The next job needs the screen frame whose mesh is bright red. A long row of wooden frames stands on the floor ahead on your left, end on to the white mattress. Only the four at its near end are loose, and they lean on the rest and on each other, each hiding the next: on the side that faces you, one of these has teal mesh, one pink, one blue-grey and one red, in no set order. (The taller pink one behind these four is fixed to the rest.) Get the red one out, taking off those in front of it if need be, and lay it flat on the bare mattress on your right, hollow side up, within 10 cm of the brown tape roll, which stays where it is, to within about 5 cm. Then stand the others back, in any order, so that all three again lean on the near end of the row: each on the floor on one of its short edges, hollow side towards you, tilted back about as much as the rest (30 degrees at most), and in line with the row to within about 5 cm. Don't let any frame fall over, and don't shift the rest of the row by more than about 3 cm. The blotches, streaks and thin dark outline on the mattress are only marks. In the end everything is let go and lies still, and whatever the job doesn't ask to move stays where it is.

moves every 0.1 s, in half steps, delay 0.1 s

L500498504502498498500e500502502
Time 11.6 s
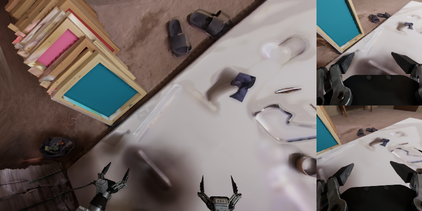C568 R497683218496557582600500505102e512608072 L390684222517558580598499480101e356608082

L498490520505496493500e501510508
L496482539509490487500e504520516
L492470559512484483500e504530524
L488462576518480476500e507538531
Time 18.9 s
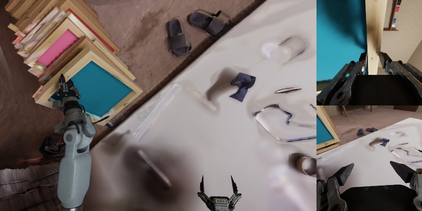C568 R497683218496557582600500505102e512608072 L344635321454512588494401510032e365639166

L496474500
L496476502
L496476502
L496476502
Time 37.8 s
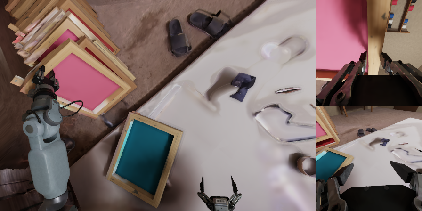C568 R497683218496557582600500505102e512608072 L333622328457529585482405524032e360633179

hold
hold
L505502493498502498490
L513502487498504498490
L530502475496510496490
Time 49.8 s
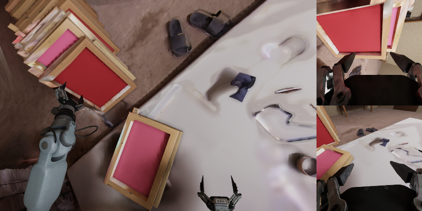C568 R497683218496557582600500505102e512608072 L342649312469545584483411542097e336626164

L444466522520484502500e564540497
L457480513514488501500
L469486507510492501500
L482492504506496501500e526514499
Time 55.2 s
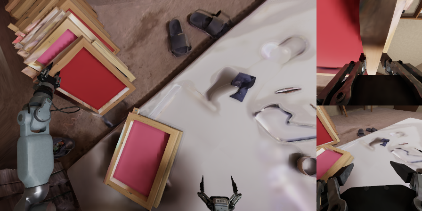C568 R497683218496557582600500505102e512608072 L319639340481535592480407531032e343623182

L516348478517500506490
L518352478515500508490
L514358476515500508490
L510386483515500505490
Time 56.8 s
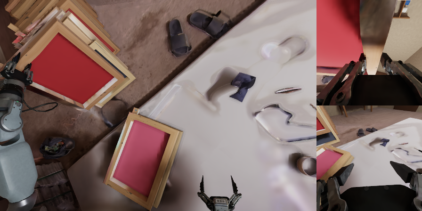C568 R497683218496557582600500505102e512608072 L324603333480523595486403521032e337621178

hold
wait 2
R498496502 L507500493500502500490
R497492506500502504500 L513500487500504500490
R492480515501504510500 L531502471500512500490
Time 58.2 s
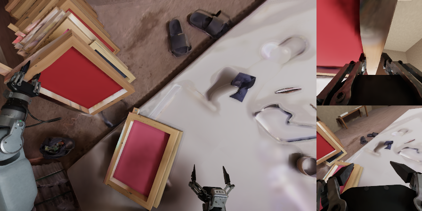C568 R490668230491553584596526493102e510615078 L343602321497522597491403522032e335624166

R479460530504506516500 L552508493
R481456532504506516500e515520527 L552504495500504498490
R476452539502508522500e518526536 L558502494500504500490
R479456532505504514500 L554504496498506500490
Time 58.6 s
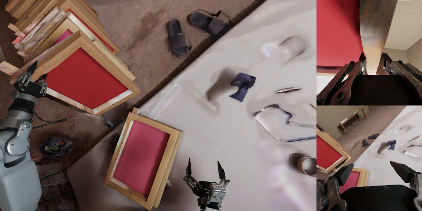C568 R485659237489551585591539488102e510620083 L354603320500523597491403523032e337626167

R481458532506506515495 L554502496498506500490
R476454537502510522495e500530538 L558500496
R481458532504508516500e528520537 L554502494
R479456532505504514500 L556502494500506498490
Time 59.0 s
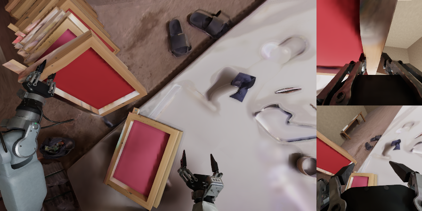C568 R482653243488548587586549484098e510625089 L362603319502523597492403524032e339627168

R474452537504508522500 L558502494500506500490
R481458530504506516500e510522537 L552502495
R481458530504506516500e525520546 L552502495500504500490
R476450539504508520500 L560500496500504500490
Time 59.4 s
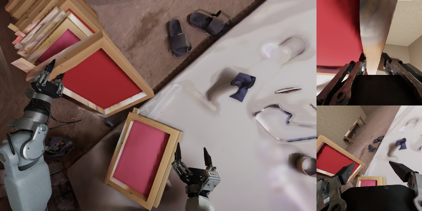C568 R479646249487545588578559481098e510629096 L372603318505523597492403524032e341628169

R477456531506506515500 L554502496
R479456530504506516500e509520547 L554502494498506498490
R476452539502508522500e513526563 L558502494
R479456532505504514500 L554502494
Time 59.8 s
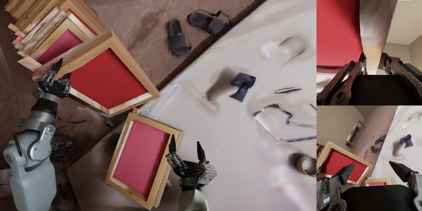C568 R475638255487543589568570477098e509634104 L381603318507524597492403524032e344629171

R481458530503506514500 L556502494500506500490
R476454537502510522500e490522561 L560502494500506500490
R479460530504506516500e520512554 L552500495
R481464530503504514500 L556502494498506500490
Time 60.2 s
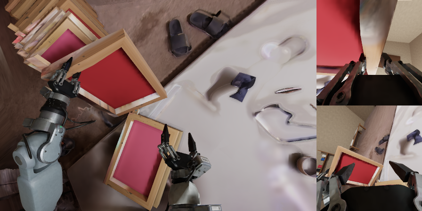C568 R470628262486538591557579476098e507639116 L393603317511524596493403525032e348630174

R476456539504508522500 L560500496
R481462530504506516500e508510553 L554502494
R481464528502506516495e523506562 L555502492500506498490
R478454539502508518495 L560502494500506500490
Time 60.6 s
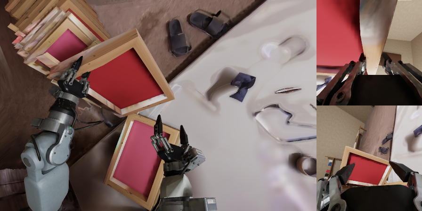C568 R467621268487535593545585474097e506641127 L401603316513524596494403525032e352631177

R477462531503506514500 L552502495
R479462530504506516500e504502558 L552502495
R476458537502510522500e506500574 L560502494500504500490
R481462530503506514500 L556502494500506498490
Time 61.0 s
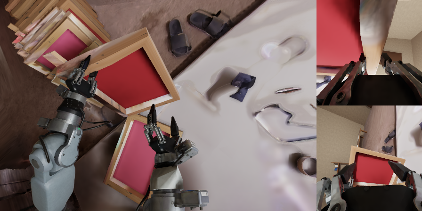C568 R463612275489532594531591473093e504642138 L412603315515524596495403525032e356631179

R477464529504504516500 L552506495498506498490
R478456537502508522500e489496570 L558502496
R481464528502506516500e517492567 L552502495
R483466526503504510500 L553504492498506500490
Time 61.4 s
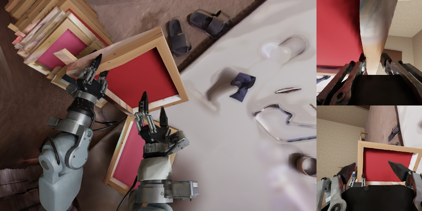C568 R459605280489529595519594473093e502642149 L421603315518524595494403525032e360632181

R481470528501506514500 L552506495
R482470524501506512500e508488553 L554504494500504500490
R490480517501504508500e535484549 L546504495
R492484515502502504500 L536502496500504500490
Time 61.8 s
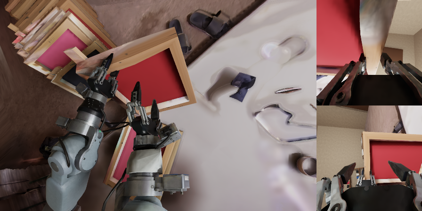C568 R457600285491528596509596473093e502641158 L430603314520524595495403526032e364632183

R491488511502502504500 L534500496
R493490509e533484531 L530502497
R495492507500500504500e546480535 L526502497
R497492506 L522502496
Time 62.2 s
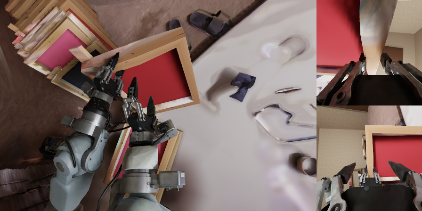C568 R455597287491526596506596474093e507638164 L435603313521524595496403526032e366632185

R494494505500500502500 L520502496
R497496506 L522502496500502500490e501496508
R497494506500502502500e514490521 L524502496e501496510
R496496504e520488518 L518500498
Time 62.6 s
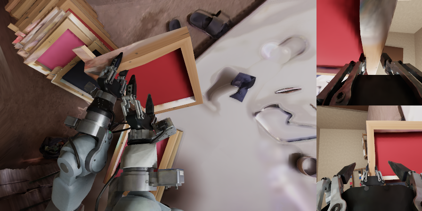C568 R455596288491526596504597474093e509637167 L437603313522524595496403526032e367632185

R496498502 L510500499
L506500497
L506500497
L506500497
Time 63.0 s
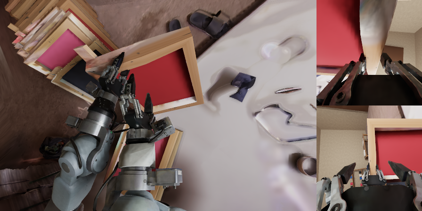C568 R454596288491526596504597474093e511636169 L438603313522524594496403526032e367631186

L506500497
L506502497
L504502498
hold
hold
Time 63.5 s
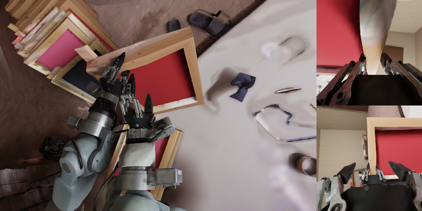C568 R454596288491526596504597474093e511636169 L439604313522524594496403526032e367632186

hold
R499502510500500502494
R500506518500500502494
R500510540500500500487
R498514557500500500490
R499518564500502500485
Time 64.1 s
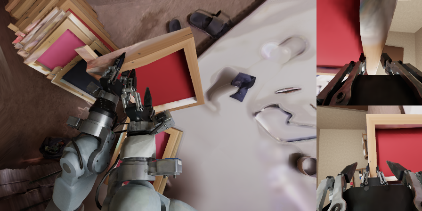C568 R453598295490526596504597475081e510635172 L439604313522524594496403526032e367632186

R497518563500502500490
R498512540500500500494e507486525
R500508534500500500489e513486525
R500506536500502498489
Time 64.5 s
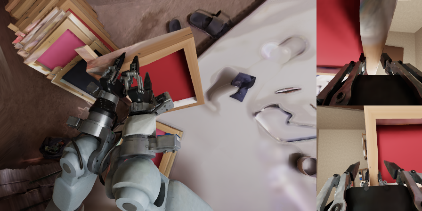C568 R453601305491526596503597475069e509633176 L439604313522524594496403526032e367632186

R496510535500502500492
R495506527
R498506520500500500492e510490515
R500502518500500500492e512488517
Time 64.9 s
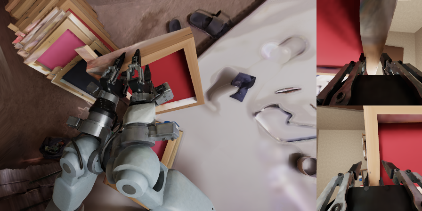C568 R452603310491526596503597474059e509632180 L439604313522524594496403526032e367632186

R500502518500500498495
R498504516
R495502515
R495502515
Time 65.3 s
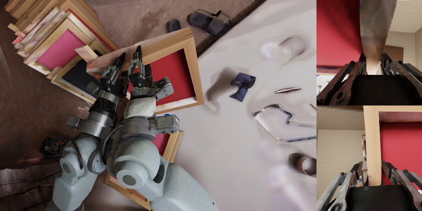C568 R452603314492526596504596474055e510630182 L439604313522524594496403526032e367632186

R497500508
R498500504502500502460e513494505
R498498504502500502460e513492507
R500500502500500498460
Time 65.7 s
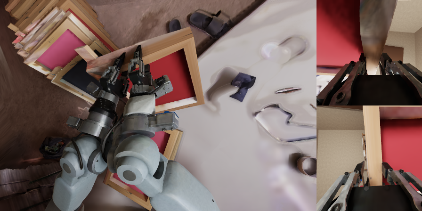C568 R452604315491526596503597474038e510629183 L439603313522524595496403526032e367632186

R502494502500500500469
R502494502502500500469
R502494502502500500469
R502496502
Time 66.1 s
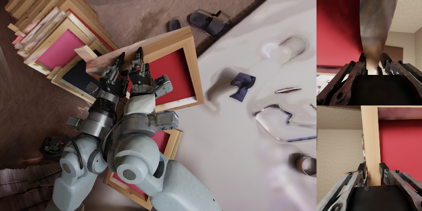C568 R452604315491526596503597474032e511629183 L439603313522524595496403525032e367632186

R502496502
R502496502
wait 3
L500502498498502500532
L500502498498502500532
L498504500498500500527
R496494498 L494510503498498500510
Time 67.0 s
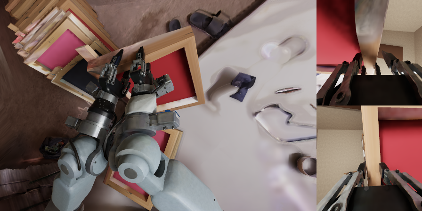C568 R452605315492526596504596474032e511629183 L440602312524524594496403525057e367631186

R496494498 L494508503
R496494498 L496504500
R496494498
R498496498
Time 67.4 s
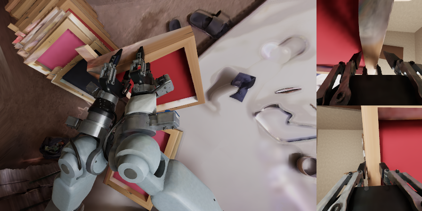C568 R452604315491526596504597474032e511629183 L439603313523524594496403526063e367631186

hold
hold
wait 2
R504500502 L497498492
R510500501 L496496484
